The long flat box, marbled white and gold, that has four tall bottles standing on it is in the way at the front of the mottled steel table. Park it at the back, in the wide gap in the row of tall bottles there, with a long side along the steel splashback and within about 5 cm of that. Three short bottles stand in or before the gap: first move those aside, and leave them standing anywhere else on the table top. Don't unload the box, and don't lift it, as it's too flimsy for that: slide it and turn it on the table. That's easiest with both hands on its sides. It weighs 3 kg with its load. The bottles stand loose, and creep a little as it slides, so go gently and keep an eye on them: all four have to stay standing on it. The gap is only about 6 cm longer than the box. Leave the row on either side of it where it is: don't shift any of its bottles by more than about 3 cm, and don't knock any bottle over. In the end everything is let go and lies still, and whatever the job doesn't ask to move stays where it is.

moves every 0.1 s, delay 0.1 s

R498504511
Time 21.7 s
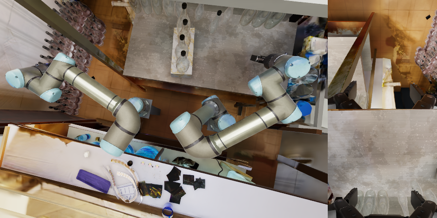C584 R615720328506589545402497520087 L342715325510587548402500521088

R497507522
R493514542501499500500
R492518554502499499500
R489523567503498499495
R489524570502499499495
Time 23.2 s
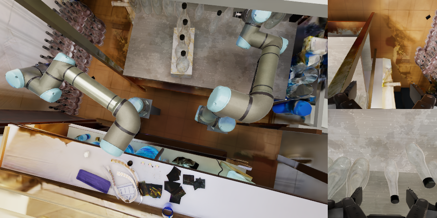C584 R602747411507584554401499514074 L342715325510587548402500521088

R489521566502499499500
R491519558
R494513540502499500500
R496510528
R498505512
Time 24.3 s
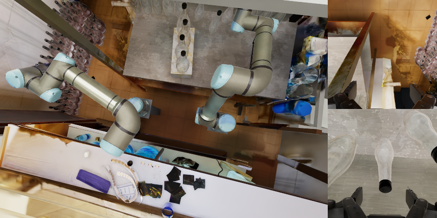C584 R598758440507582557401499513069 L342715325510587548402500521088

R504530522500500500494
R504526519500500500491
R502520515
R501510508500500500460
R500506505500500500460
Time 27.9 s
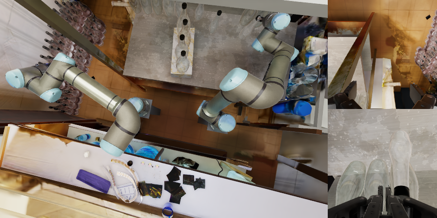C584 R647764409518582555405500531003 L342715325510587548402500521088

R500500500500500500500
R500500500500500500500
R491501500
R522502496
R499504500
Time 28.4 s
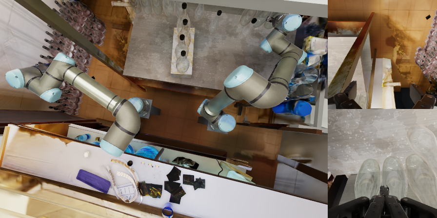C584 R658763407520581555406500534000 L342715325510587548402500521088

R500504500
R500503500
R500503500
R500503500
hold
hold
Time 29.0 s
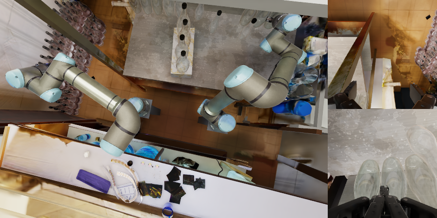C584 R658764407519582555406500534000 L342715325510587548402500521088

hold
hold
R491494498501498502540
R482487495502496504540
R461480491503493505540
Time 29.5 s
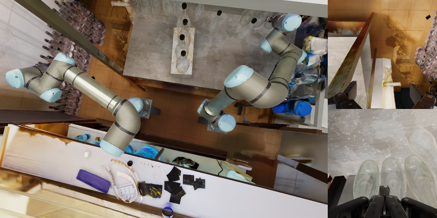C584 R656763407518582555406498533009 L342715325510587548402500521088

R449478490502493504540
R442486491500494500540
R445493493497496497527
R460500494497498495514
R473500496497499496500
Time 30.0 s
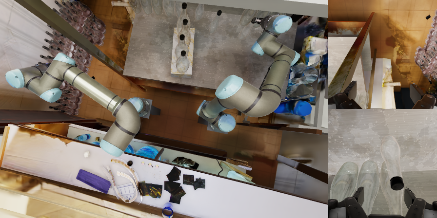C584 R634758404512582556403497525069 L342715325510587548402500521088

R489500498
R495499499
hold
hold
hold
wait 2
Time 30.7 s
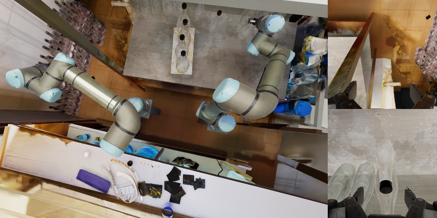C584 R629758403514583555403500524070 L342715325510587548402500521088

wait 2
R501509506500500500495
R502518512500500500495
R504528519500500500490
R505530521500500500494
R505527519500500500491
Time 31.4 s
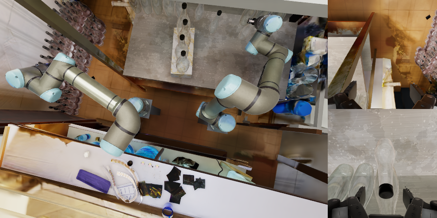C584 R630764407513582555403500524062 L342715325510587548402500521088

R503521515
R502512508500500500460
R501507505500500500460
R501502502500500500460
R501502502500500500464
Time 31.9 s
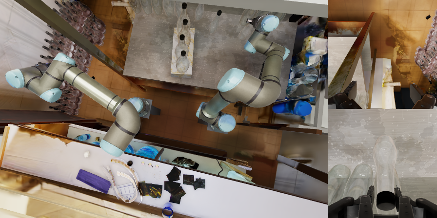C584 R631771412513582555403500524036 L342715325510587548402500521088

R500497501500500500470
R500492501500500500470
R500486501500500500470
R501481501
R500487501
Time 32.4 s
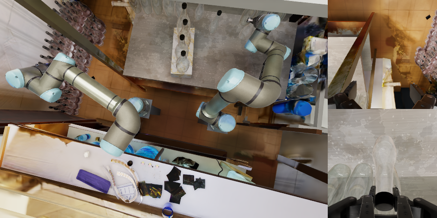C584 R631769412513583555403499524030 L342715325510587548402500521088

R500493501
R500498501
R500498501
R500498501
R500498501
R500498501
R500498501
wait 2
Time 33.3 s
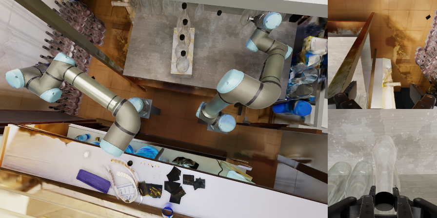C584 R631766412513583555403500524030 L342715325510587548402500521088

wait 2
R510500499
R521500497500502500490
R540501494500504500490
R551503492500505500490
R564503490500505500490
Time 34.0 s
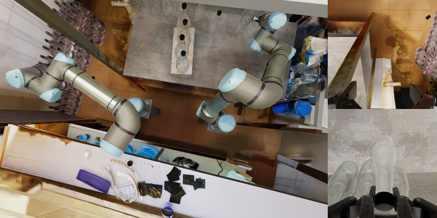C584 R640765411515582555404500527030 L342715325510587548402500521088

R568503490500506501490
R571504489499506501490
R571504489499506501490
R568504489499506500490
R566504490500506500490
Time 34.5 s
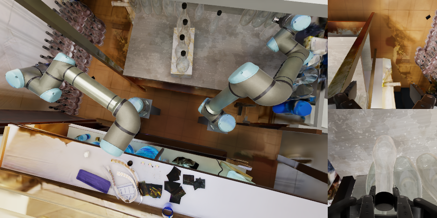C584 R672766406520582553407500536030 L342715325510587548402500521088

R551508492500505500490
R540512493500503501490
R520516496
R513515498
R503512500
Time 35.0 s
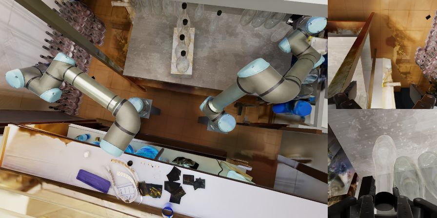C584 R691769403523582552409499541030 L342715325510587548402500521088

R501509499
R499506499499500500540
R500506499499500500540
R500505500500500500540
R500505500500500501530
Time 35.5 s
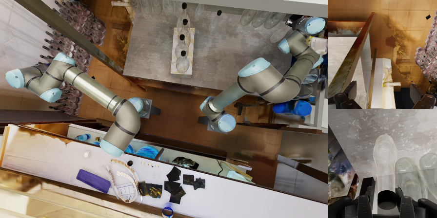C584 R692771403524582552409500541047 L342715325510587548402500521088

R499505500500500501516
R500505499
R500504499
R500503499
R500502499
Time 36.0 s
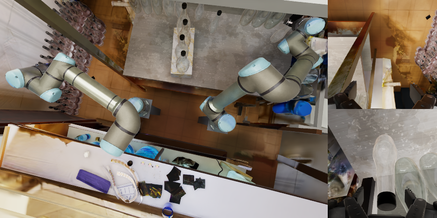C584 R692771403523582552409500541070 L342715325510587548402500521088

hold
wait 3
R497490496
R495480491
R485462485
R477452482500499499500
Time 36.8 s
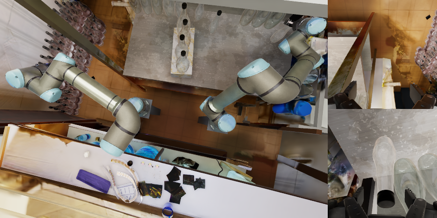C584 R690768401523583552409499541070 L342715325510587548402500521088

R453462492500496499500
R436479504500494499500
R423494514500493500500
R425495516501493500500
R424497516501493500500
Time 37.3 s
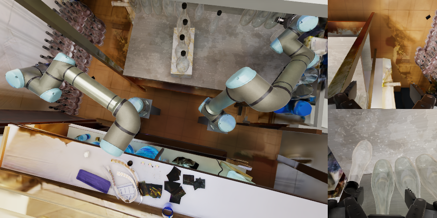C584 R666757401519583553406500534070 L342715325510587548402500521088

R424497516501493499500
R424497516500493499500
R424497516500493499500
R425497516500493500500
R424497516501493500500
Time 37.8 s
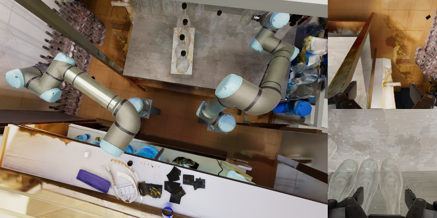C584 R631757408513583555403500523070 L342715325510587548402500521088

R425497516501493500500
R424497516501493499500
R424497516500493499500
R424498517500493500500
R432498515500494500500
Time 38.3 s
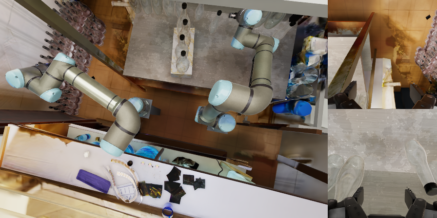C584 R596756415507582556401500512070 L342715325510587548402500521088

R440499513500495500500
R459498509500497499500
R472499506500498500500
R489498503
R495499501
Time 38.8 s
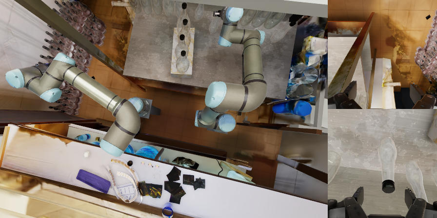C584 R575756420504582556400500506070 L342715325510587548402500521088

hold
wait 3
R500508507501500500495
R500517513501500500495
R501528519500500500490
R501530521500500500494
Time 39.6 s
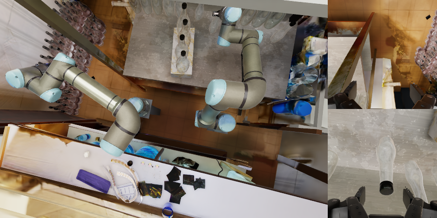C584 R574760423503582557400500506065 L342715325510587548402500521088

R501526519500500500492
R500520515
R500510508500500500460
R501505505500500500460
R501501502500500500460
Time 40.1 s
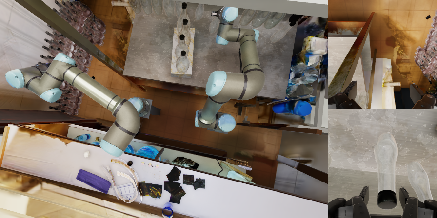C584 R574770429503582557400500506045 L342715325510587548402500521088

R501501502500500500463
R500497501500500500470
R500492501500500500470
R500486500500500500470
R501480501
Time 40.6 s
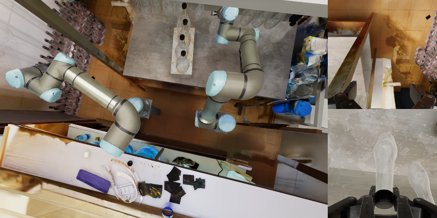C584 R574769429503582557400500506030 L342715325510587548402500521088

R501485501
R500492501
R500497500
R500497500
R500497500
R500497500
R500498500
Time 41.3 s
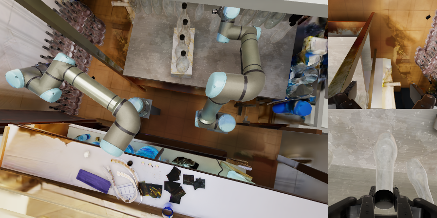C584 R574765430503582557400500506030 L342715325510587548402500521088

hold
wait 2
R510499496
R521499492500502500490
R540499484500504500490
R551500479500506500490
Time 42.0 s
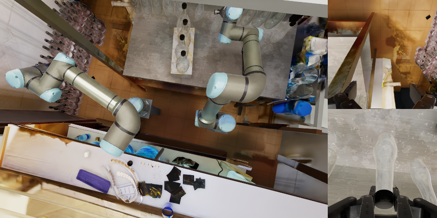C584 R579764428504582557400500507030 L342715325510587548402500521088

R563500473500506500490
R567500471500507500490
R570500470500507500490
R569500471500507500490
R569499471500507500490
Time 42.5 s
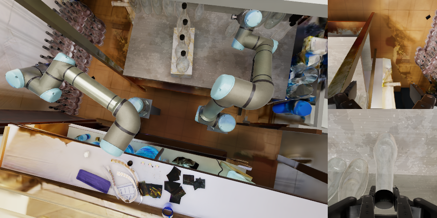C584 R608764415510582556402500518030 L342715325510587548402500521088

R569499471500507500490
R570500470500507500490
R569501470500507500490
R569501470500507500490
R569500471500507500490
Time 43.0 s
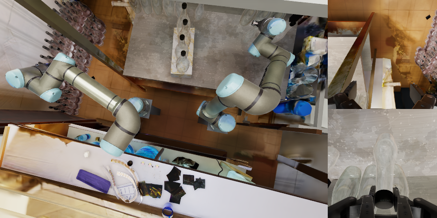C584 R640764402516582555404500529030 L342715325510587548402500521088

R568501471500507500490
R566501472500507500490
R554504477500506500490
R543509482499504500490
R524514490
